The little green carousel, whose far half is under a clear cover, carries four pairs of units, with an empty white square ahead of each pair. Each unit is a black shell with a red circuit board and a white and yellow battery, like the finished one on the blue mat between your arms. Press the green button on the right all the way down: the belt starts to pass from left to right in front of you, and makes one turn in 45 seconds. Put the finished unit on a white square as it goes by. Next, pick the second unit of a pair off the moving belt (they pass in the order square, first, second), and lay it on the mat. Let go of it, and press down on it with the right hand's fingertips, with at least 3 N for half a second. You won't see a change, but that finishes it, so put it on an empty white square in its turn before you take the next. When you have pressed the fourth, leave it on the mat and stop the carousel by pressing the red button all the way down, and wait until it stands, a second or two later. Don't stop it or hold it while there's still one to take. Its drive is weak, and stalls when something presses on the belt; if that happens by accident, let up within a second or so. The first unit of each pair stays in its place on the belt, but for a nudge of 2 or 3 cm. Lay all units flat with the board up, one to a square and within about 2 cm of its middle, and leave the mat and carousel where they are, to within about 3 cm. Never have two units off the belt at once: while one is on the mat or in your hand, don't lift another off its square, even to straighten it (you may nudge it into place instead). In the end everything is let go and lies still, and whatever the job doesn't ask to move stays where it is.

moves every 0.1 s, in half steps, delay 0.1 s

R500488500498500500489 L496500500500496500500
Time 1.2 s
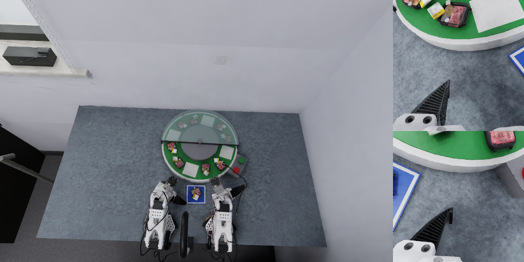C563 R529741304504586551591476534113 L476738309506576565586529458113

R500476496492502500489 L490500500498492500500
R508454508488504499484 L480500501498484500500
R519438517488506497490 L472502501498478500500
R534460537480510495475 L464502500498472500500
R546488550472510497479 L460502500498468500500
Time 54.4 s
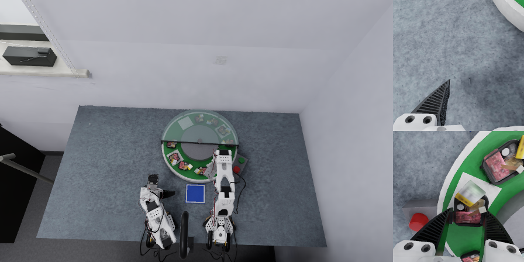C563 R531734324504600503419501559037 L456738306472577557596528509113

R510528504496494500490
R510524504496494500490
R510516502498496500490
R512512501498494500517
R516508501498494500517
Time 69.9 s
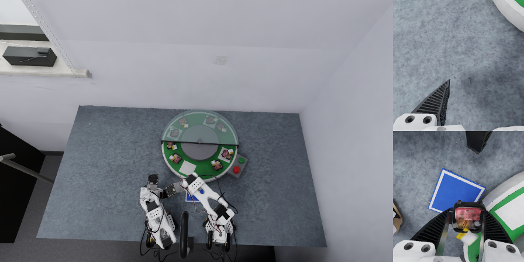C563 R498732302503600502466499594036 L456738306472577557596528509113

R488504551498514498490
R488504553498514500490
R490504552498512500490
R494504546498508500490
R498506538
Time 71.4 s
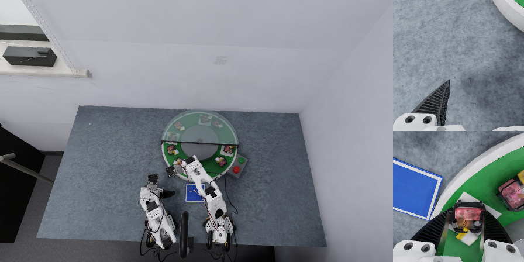C563 R499738317505600500467502594038 L456738306472577557596528509113

R512496493500492500513
R512490493500492500500
R510480496500494500500
R510476496500492500500
R496474502502512502500
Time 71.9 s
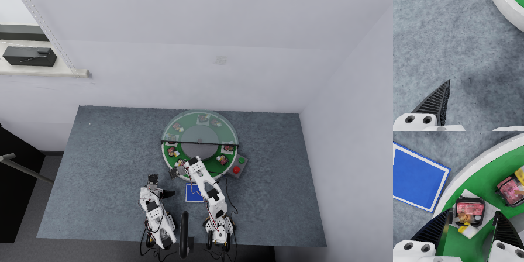C563 R502735316505600500461502592050 L456738306472577557596528509113

R482476507502534502500
R463486514502560502505
R451502514500578500505
R445506515504582504507
R445504515508582510505
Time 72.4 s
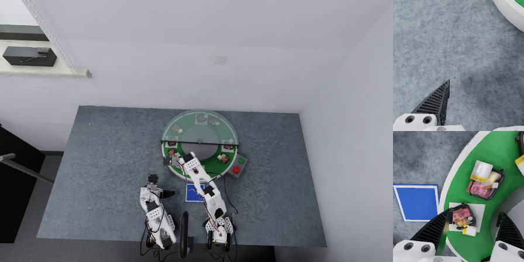C563 R493731321502600502521498598056 L456738306472577557596528509113

R456502510509562512500
R466502508508542510500
R482504501502520506500
R492506496
R496506496
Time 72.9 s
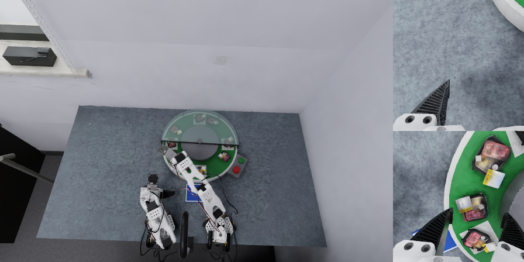C563 R485730324496600508553496585058 L456738306472577557596528509113

R496504496
R496504496
R494504498
R496502498
R498504498
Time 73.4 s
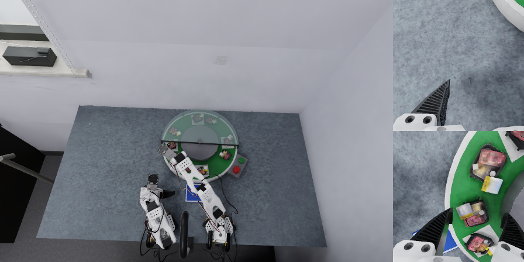C563 R485731323496600507553496585058 L456738306472577557596528509113

hold
hold
hold
hold
hold
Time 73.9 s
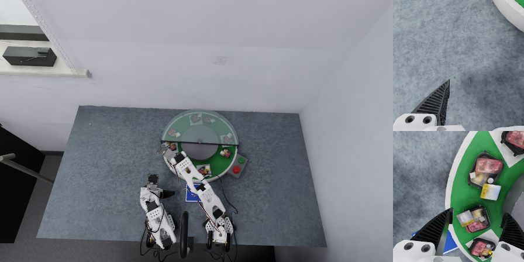C563 R485731323496600507553496585058 L456738306472577557596528509113

hold
hold
hold
hold
hold
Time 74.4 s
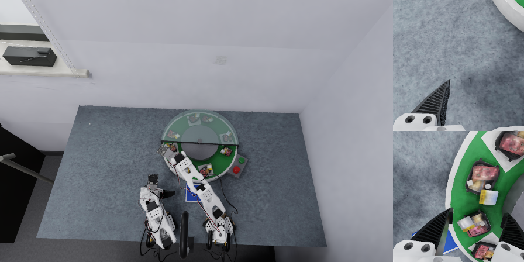C563 R485731323496600507553496585058 L456738306472577557596528509113

hold
hold
hold
hold
hold
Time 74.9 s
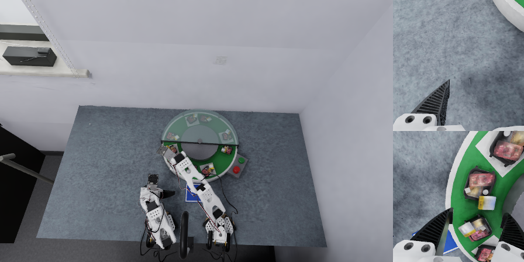C563 R485731323496600507553496585058 L456738306472577557596528509113

hold
hold
hold
hold
hold
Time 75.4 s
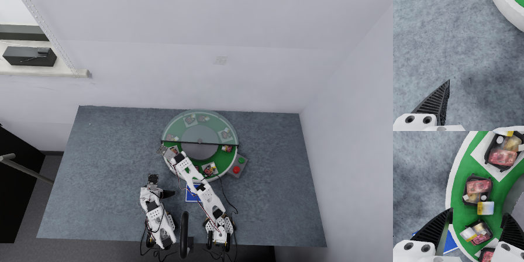C563 R485731323496600507553496585058 L456738306472577557596528509113

hold
hold
hold
hold
hold
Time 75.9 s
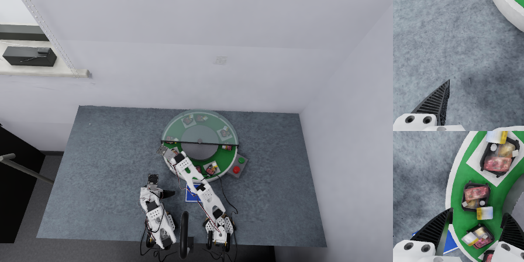C563 R485731323496600507553496585058 L456738306472577557596528509113

hold
hold
R502514498496500496500
R502526496492498494500
R504534494490496490500
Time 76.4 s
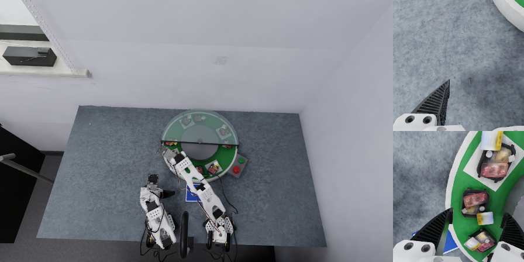C563 R485733323498600504553497585058 L456738306472577557596528509113

R508534490488492491500
R510530492492492492500
R510524494498492498500
R514512501500492500494
R518502507498492500494
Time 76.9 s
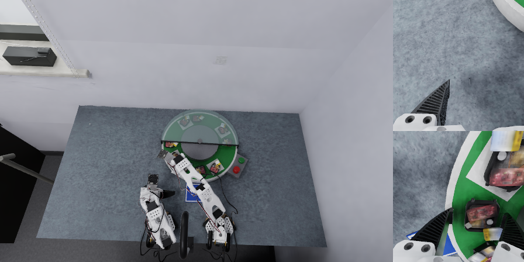C563 R487739321502600500547499589057 L456738306472577557596528509113

R521500513500492500485
R525502519500494500488
R521502511498494498474
R516500503498494500480
R512494497500492500487
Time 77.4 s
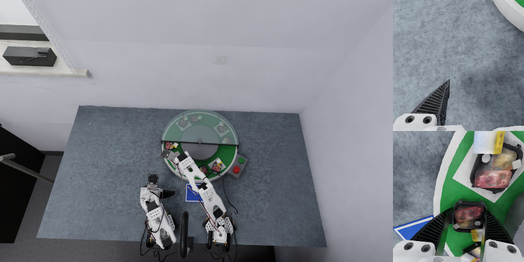C563 R490739323502600500540499592036 L456738306472577557596528509113

R514488495498494500489
R510478498500498500489
R504468502502500502489
R504466504
R502468508506500504490
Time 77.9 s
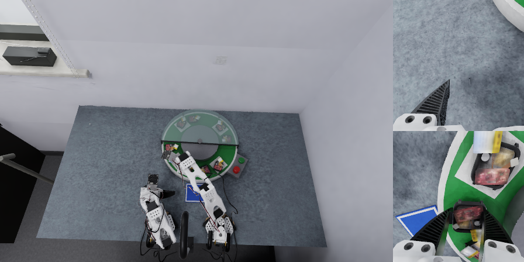C563 R492735322503600499537500593036 L456738306472577557596528509113

R502482506504500504490
R504492504
R504496504
R504496504
R506496502
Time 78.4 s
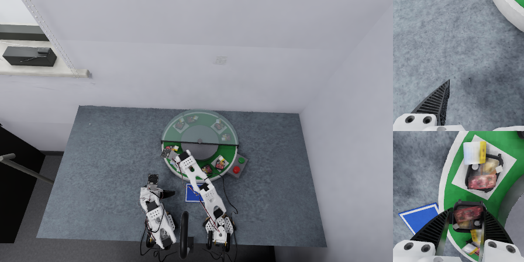C563 R491733322503600500536499593036 L456738306472577557596528509113

R504496504
R502496502
hold
hold
hold
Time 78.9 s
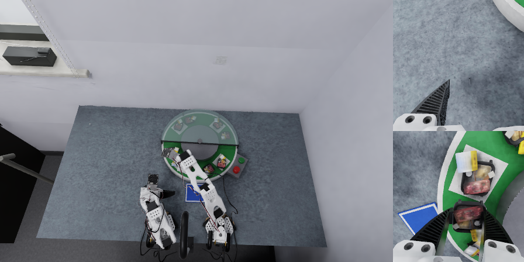C563 R492732322502600500537499593036 L456738306472577557596528509113

hold
hold
R503500484500496500490
R509500468500490500490
R517502439498482498490
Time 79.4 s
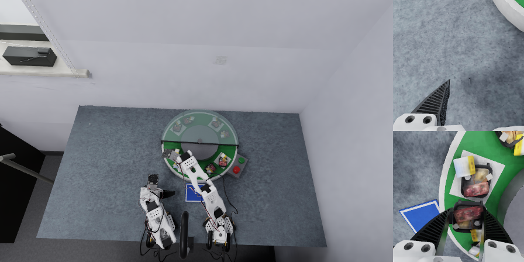C563 R494732320502600501535499594036 L456738306472577557596528509113

R522502419498478498490
R520506407498474498490
R520508409498474498490
R517518429498480498490
R510526450500486500490
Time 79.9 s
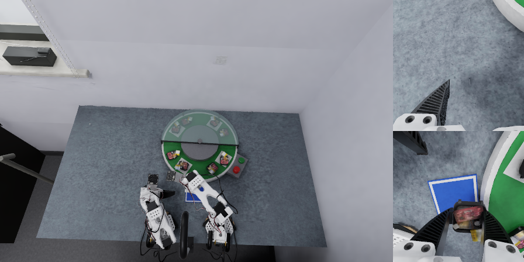C563 R500734299503600500517499599036 L456738306472577557596528509113

R505540474498492498490
R502548490
R502546496
R504542492
R502530494
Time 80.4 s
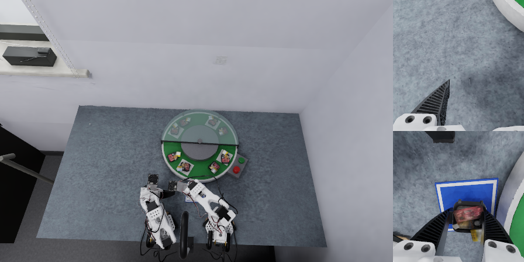C563 R500743297502600502513498599036 L456738306472577557596528509113

R502520494
R500512490498500498516
R499508488498500498516
R501498488498498498513
R500490490
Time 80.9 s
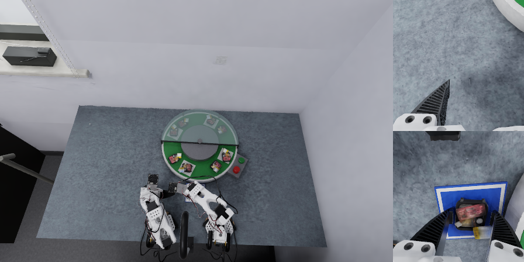C563 R500745296502600502513498599050 L456738306472577557596528509113

R500482492
R500478494
R496488510500500500472
R495498524500500500472
R497504530498500498460
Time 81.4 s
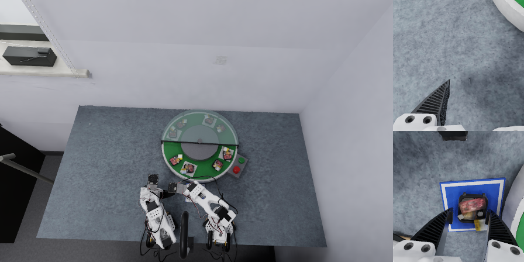C563 R500742297503600501512498599027 L456738306472577557596528509113

R499508530498502498473
R501512518498502498487
R502516504
R504518496
R508520490
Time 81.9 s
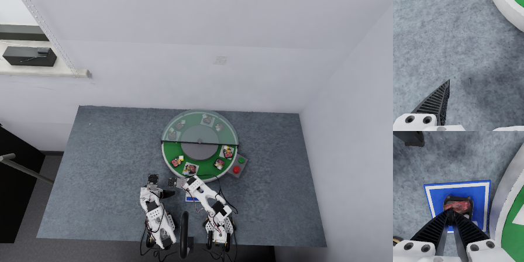C563 R500743301503600501513499599000 L456738306472577557596528509113

R506516492
R506514494
R506514494
R506514494
R506514494
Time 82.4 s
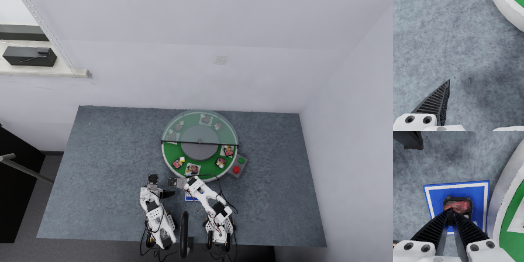C563 R500743301502600503513497599000 L456738306472577557596528509113

R506514494
R506512494
R506514494
R506514494
R506514494
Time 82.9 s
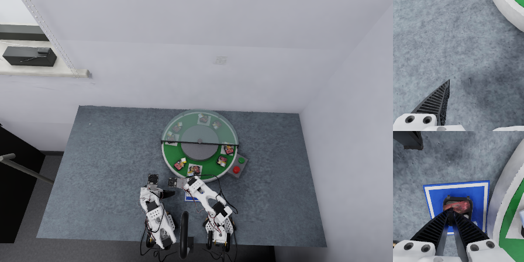C563 R500743301502600503513497599000 L456738306472577557596528509113

R506514494
R498498500
R492484508
R496468506
R498454504
